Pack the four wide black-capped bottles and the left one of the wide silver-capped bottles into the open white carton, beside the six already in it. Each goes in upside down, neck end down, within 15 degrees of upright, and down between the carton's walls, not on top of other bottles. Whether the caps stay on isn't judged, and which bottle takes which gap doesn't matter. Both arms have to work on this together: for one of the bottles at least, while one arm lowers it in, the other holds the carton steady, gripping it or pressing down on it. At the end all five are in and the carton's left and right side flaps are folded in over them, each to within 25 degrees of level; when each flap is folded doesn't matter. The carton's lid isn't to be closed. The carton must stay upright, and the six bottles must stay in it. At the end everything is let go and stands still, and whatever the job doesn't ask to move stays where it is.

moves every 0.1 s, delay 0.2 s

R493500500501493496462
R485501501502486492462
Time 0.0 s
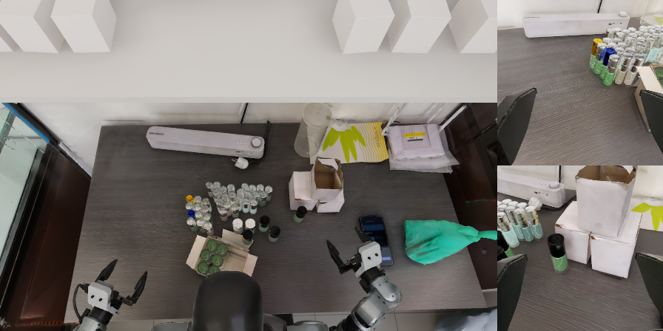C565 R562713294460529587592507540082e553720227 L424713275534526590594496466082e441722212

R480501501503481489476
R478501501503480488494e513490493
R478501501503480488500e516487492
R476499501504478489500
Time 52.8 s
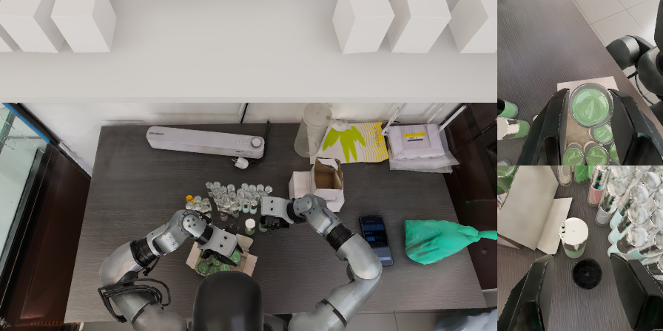C565 R510726308433574502507504600041e562679268 L494710278567564463453499412029e426687268

R503499505 L500501503
R503499505 L501501503
R503499505 L501500503
R502499504
R500499503
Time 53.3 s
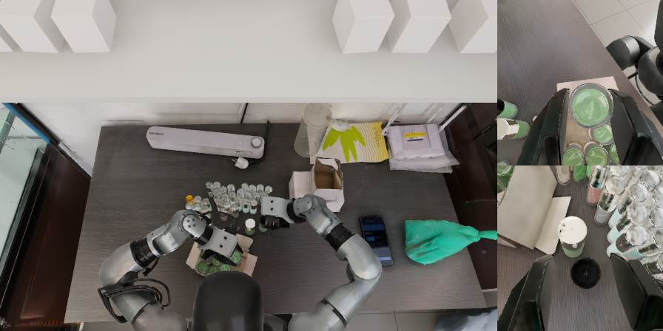C565 R510727309433575502507503600041e562679268 L494711278568564463453499412029e426687268

R500499502
hold
hold
hold
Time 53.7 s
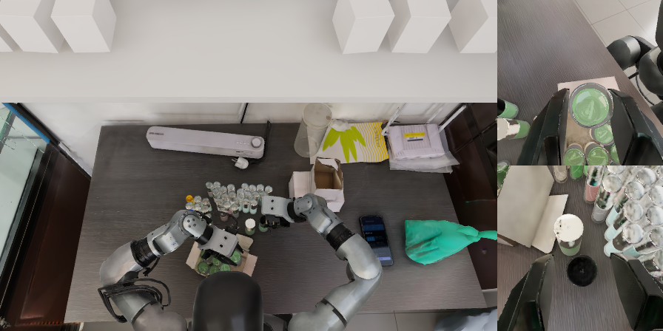C565 R510727309434575503507502600041e562679268 L494711278568564464453499411029e426687268

hold
R500505500 L501506499
R500511500 L502511499
R500514500 L501516498
R501514500 L500517498
R501513500 L500516499
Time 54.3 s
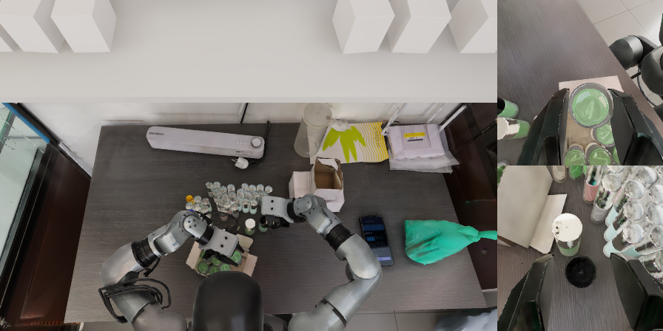C565 R510728310433574504507501600041e561680269 L495713279568564464454499411029e426689268

R501513499 L501515498
R501513499 L500516496
R501512499 L500515495
R501513499 L500515494
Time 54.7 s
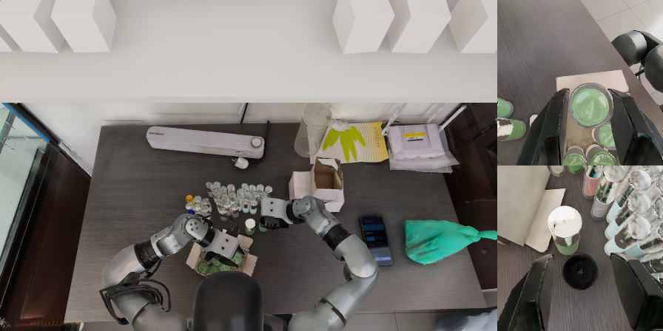C565 R510732310433574504507501600041e561682269 L495718278568564464455499411029e426691267

R501513499 L500516494
R501513498 L501514494
R501510498 L501514494
R501509498 L501515493
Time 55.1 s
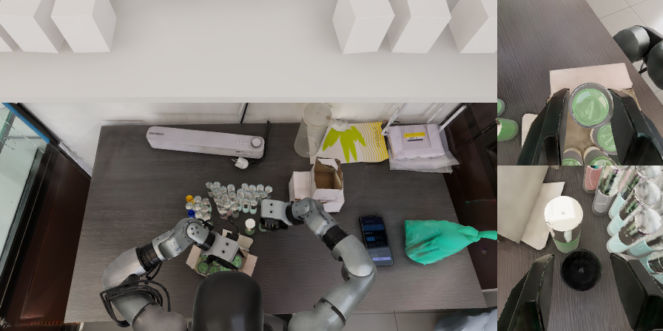C565 R510736310433574504507501600041e560684269 L495724277568564465455499411029e426694266

R500508498 L500514493
R500507498 L500514494
R500505498 L501514495
R501504498 L501511496
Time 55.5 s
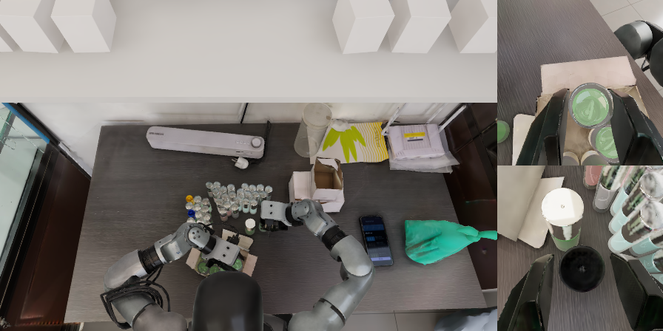C565 R510738310433574504507501600041e560685269 L495729276568564465455499411029e426696265

R501503498 L500507497
R501503498 L500503498
R500503498 L500502497
R500502499500499500460 L500501497500501500514
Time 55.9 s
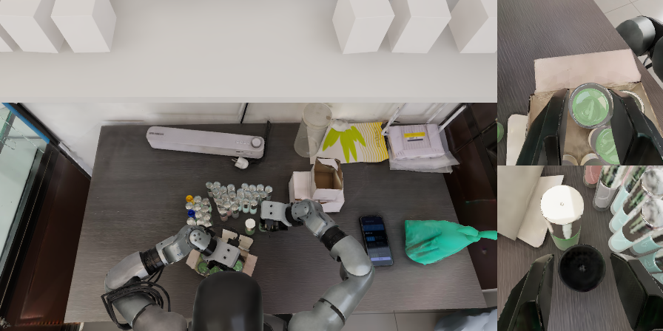C565 R510739310433575504507501600041e560686269 L495732275568564465455500411029e426698264

R500501499500500501460 L500501497500501500509
R500500500500500500471 L500501497500501500507
R500500500500500500471 L499501497
R501500500500500500472 L499501498
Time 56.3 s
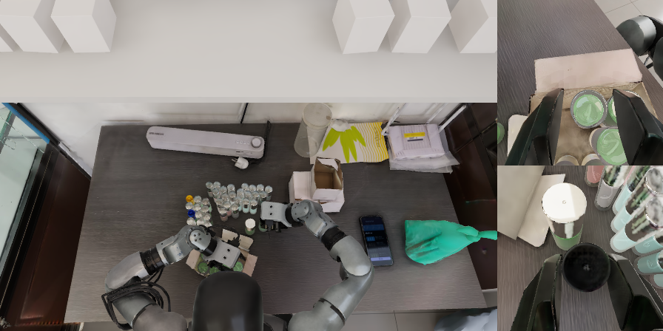C565 R510739310433574504507501600029e560686269 L495732275568564465454500411038e426698264

hold
R501490500 L500494500
R501480500 L500488500
R498475500 L500486501498499499514e500499500
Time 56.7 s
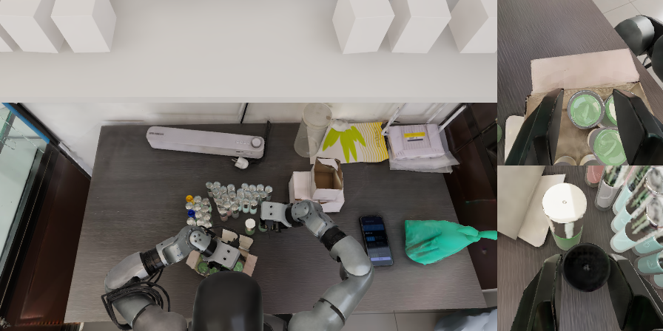C565 R511739310434575504507501600029e560686269 L495732275568564465454500411038e426698264

R495475501501501502490 L500487502496497497514e499502498
R496478501 L499489503495496497507
R497479501501502501490 L499489504496496497500
R496478501 L498489505495496497500
